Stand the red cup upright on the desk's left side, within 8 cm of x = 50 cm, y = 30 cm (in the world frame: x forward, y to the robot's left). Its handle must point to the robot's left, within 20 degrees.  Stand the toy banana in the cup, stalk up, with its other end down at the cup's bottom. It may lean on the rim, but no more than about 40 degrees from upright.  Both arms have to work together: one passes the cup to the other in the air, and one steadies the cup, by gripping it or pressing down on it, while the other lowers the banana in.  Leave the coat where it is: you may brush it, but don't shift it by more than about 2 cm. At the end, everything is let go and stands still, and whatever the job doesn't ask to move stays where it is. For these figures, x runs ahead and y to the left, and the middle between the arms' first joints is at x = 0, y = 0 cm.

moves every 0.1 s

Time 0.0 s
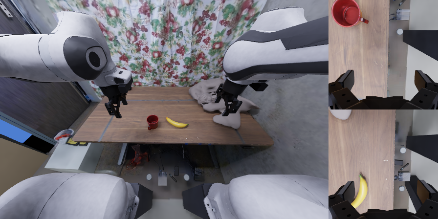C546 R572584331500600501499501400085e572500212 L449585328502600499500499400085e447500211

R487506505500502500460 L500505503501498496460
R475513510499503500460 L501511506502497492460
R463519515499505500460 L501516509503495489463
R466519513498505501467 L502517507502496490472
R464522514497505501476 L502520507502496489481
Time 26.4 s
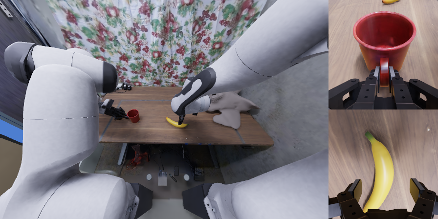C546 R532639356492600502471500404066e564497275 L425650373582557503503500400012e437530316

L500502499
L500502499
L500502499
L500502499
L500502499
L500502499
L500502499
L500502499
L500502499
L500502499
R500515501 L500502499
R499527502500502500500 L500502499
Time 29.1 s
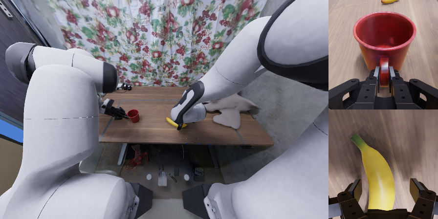C546 R532655355491600502470499405066e562504289 L425650373582557502502500400012e437530316

R497508508 L500502499
R497508508 L500502499
R497508507 L500502499
R498507505 L500502499
R499504503 L500502499
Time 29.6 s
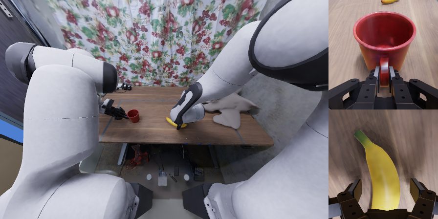C546 R531657356492600502470500405066e561506291 L425650373582557502502500400012e437530316

L500502499
L500502499
R500497499 L500502499
R500497499 L500502499
R500497498 L500502499
R500497498 L500502499
R500497498 L500502499
R500497498 L500502499
R500497498 L500502499
R501498498 L500502499
R501498498 L500502499
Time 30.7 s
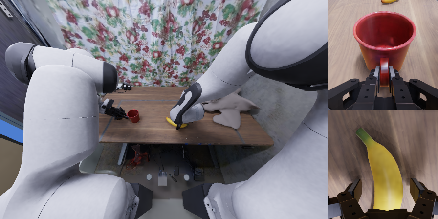C546 R531658357492600503470500405066e561506292 L425650373582557502502500400012e437530316

R501499498500501500460 L500502499
R501499497500501500460 L500502499
R501500497500501500460 L500502499
R501500498500500500460 L500502499
R500500499500500500460 L500502499
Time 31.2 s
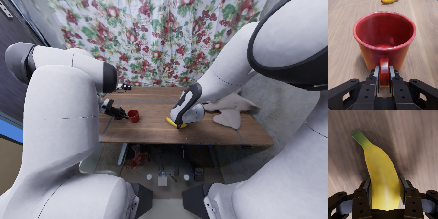C546 R531657356492600503469500405035e561506291 L425650373582557502502500400012e437530316

R500500500500500500464 L500502499
R499501501500500500467 L500502499
R499501501500500500468 L500502499
R499501501500500500468 L500502499
L500502499
L500502499
L500502499
L500502499
R499481501497504502490 L500502499
R497462502494507503490 L500502499
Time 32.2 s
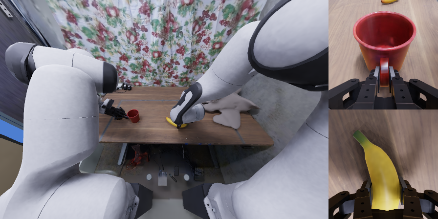C546 R531657356492600503469500405032e561506291 L425650373582557502502500400012e437530316

R493452502489511505490 L500502499
R489446504486514506490 L500502499
R484453504484517507490 L500502499
R480463503482518508490 L500502499
R478472503481519508490 L500502499
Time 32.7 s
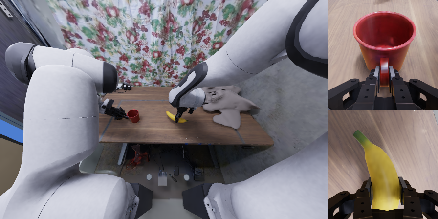C546 R527640358484598489451482415032e564500283 L425650373582557502502500400012e437530316

R477478504480520509490 L500502499
R476479505479520509490 L500502499
R475480507479520510490 L500502499
R474481509479520510490 L500502499
R473481510479520510490 L500502499
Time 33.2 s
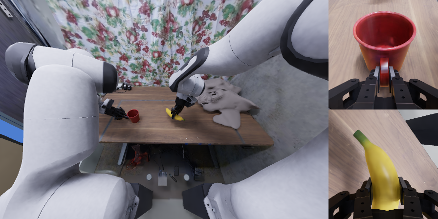C546 R520632358471592473434460436032e565501285 L425650373582557502502500400012e437530316

R473481510479520510490 L500502499
R472480510479520510490 L500502499
R472479510479520511490 L500502499
R472479511479520511490 L500502499
R471479512479519511490 L500502499
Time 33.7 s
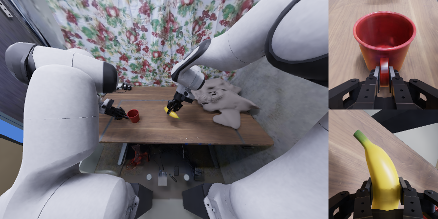C546 R512624360454581463426442467032e566504289 L425650373582557502502500400012e437530316

R470479512479519511490 L500502499
R467480513479519511490 L500502499
R465481513480520511490 L500502499
R464482514480520511490 L500502499
R463482514480520511490 L500502499
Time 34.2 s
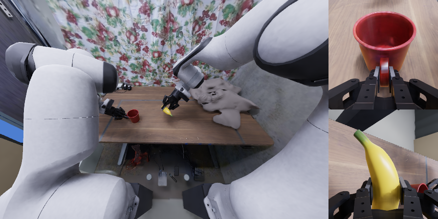C546 R501619363437567460427431501032e567507294 L425650373582557502502500400012e437530316

R464481514480519512490 L500502499
R464480515480519512490 L500502499
R465479515480519512490 L500502499
R465479516480519512490 L500502499
R466479515480520512490 L500502499
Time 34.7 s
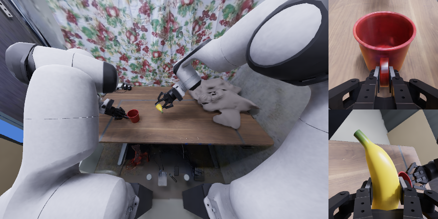C546 R490614366423552464437429531032e566509297 L425650373582557502502500400012e437530316

R466478515480520512490 L500502499
R467479516481520512490 L500502499
R467480515481520511490 L500502499
R468482515481520511490 L500502499
R468483514482521510490 L500502499
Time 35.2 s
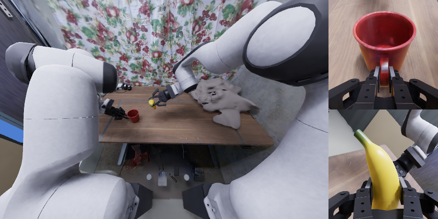C546 R478607370410535475457434562032e566510298 L425650373582557502502500400012e437530316

R469486514482521510490 L500502499
R469489514482521509490 L500502499
R469493514482521509490 L500502499
R469496514482521509490 L500502499
R469498514482521509490 L500502499
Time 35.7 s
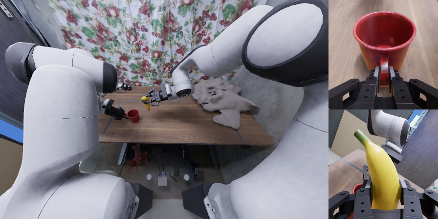C546 R465604374402521495485450585032e564510298 L425650373582557502502500400012e437530316

R468499514482521509490 L500502499
R468499515482521509490 L500502499
R469499515482521509490 L500502499
R469499515482521509490 L500502499
R469499516482521509490 L500502499
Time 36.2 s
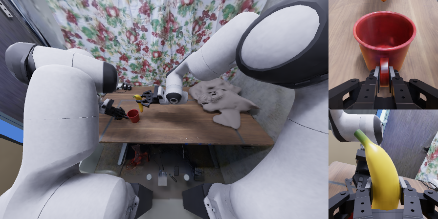C546 R454604378402513516512472595032e560512299 L425650373582557502502500400012e437530316

R471499516483519508490 L500502499
R474498516485517507490 L500502499
R478497517488515507490 L500502499
R485497517492511505490 L500502499
R487497517494510505490 L500502499
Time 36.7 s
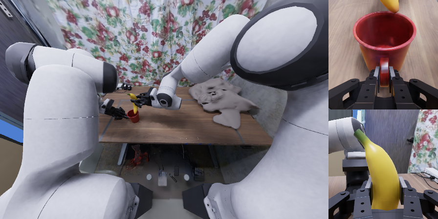C546 R446605379406512531530489595032e556513299 L425650373582557502502500400012e437530316

R489498517494509504490 L500502499
R488497516494509504490 L500502499
R487497514495508504490 L500502499
R486497514495508504490 L500502499
R486497514495508504490 L500502499
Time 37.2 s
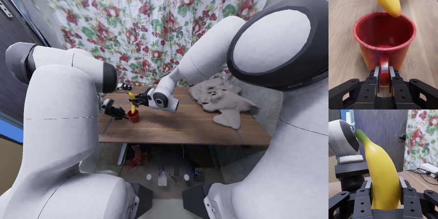C546 R443605381408512538538498592032e555514300 L425650373582557502502500400011e437530316

R489497513496507504490e501510511 L500502499
R492497512498505503490e502509510 L500502499
R495497512500504502490 L500502499
R498497514501503502490 L500502499
R499497514502503502490 L500502499
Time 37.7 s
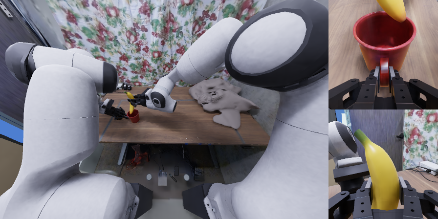C546 R441605381409512540540502591032e554515301 L425650373582557502502500400011e437530316

R499497513502503502490 L501502499
R499497511502503501490 L500502499
R499499507 L500502499
R499500503 L500502499
L500502499
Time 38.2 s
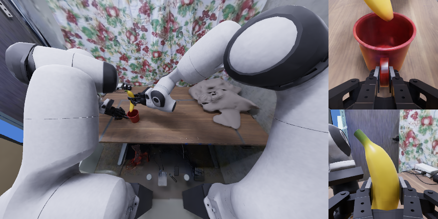C546 R441604384410510543543501590032e555516302 L425650373582557502502500400011e437530316

L501502499
L501502499
L501502499
L500502499
R499514496 L500502499
R498528493500500501490 L501502499
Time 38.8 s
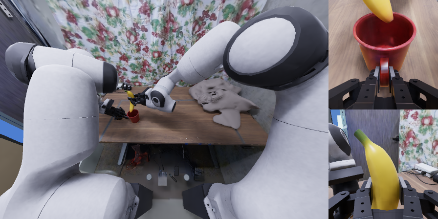C546 R440604384410510543543500590032e555516303 L425650373582557502502500400011e437530316

R498530492 L501502499
R497538491 L500502499
R497537492500499503490 L500502499
R498535494501499503490 L501502499
R498524497501500503490 L501502499
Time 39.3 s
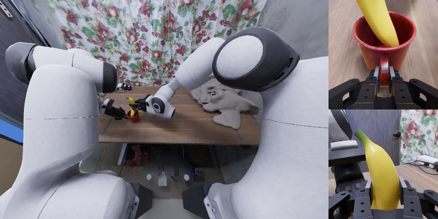C546 R440618381410511543543502590032e554523308 L425650373582557502502500400011e437530316

R498520499501500503490 L500502499
R497515500 L501502499
R497513501 L501502499
R497513501 L501502499
R497512501 L501502499
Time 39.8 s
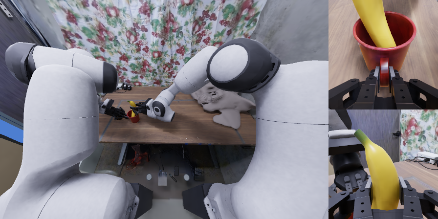C546 R440624381410510543544502590032e554527311 L425650373582557502502500400011e437530316

R497511501 L501502499
R498510500 L501502499
R498510500 L501502499
R498508500 L501502499
R497505500 L501502499
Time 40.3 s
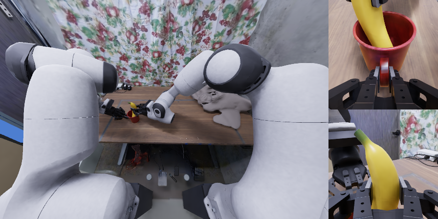C546 R440628381411510543544502590032e553529313 L425650373582557502502500400011e437530316

R497502500 L501502499
R497500500 L501502499
R498500500 L501502499
R498500500 L501502499
L501502499
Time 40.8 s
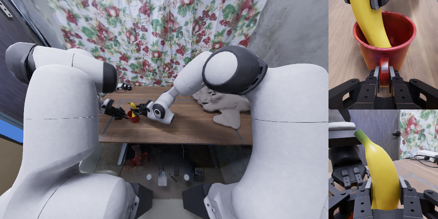C546 R440629381410509543544502590032e552530313 L425650373582557502502500400011e437530316

L501502499
L501502499
L501502499
L501502499
L501502499
L501502499
L501502499
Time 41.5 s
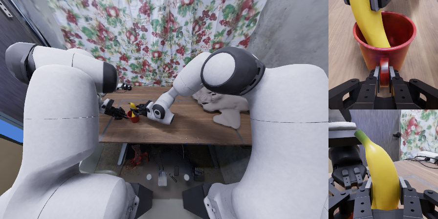C546 R439629381410508543543501590032e552530313 L425650373582557502502500400011e437530316

R500499499500499500539 L501502499
R500499500500499500539 L501502499
R501499500500500500539 L501502499
R501500500499500500530 L501502499
R501500500499500500522 L501502499
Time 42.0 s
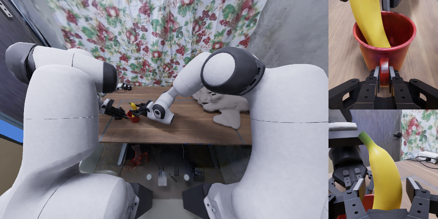C546 R439629381410508543543501590061e552530313 L425650373582557502502500400011e437530316

R501500500500500500514 L501502499
R501500500500500500506 L501502499
L501502499
L501502499
L501502499
L501502499
L501502499
L501502499
L501502499
L501502499
L501502499
L501502499
L501502499
L501502499
L501502499
L501502499
L501502499
L501502499
L501502499
L501502499
L501502499
L501502499
R513499493 L500502499500499501533
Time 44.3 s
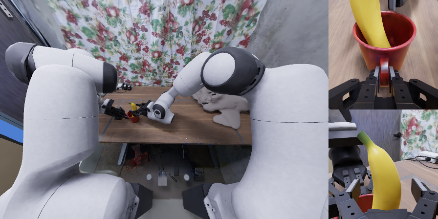C546 R439629381410508543543502590070e552530313 L425650373582557502502500400012e437530316

R527497486 L499501499500499501533
R527496487 L499501499500499501532
R533489485 L494489501500500499524
R535481483 L486478504501500498515
R533468482 L475461505502500498507
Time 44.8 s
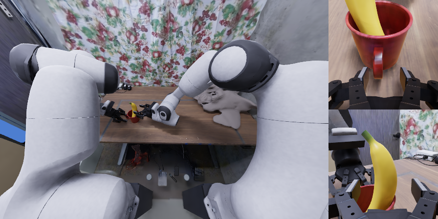C546 R449628377410507543543503590070e557526312 L423653371580560500502498400045e437530316

R532459481 L466446506502499497500
R529451482 L464429507502499496500
R521460485 L474435507502499495500
R520458486 L476429506502498495500
R515471488 L488444505501499495500
